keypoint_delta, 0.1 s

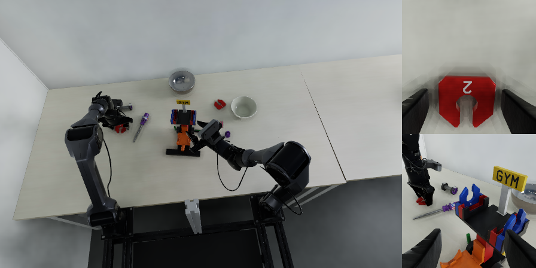R -38 812 461, -71 23 67, 69 1 72, 60. L -417 984 573, 0 100 8, 100 0 -2, 72. Camera 998, -1 88 47, 100 1 0

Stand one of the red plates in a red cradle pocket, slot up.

R500500500497500497503500503 L500500499495500501504500501
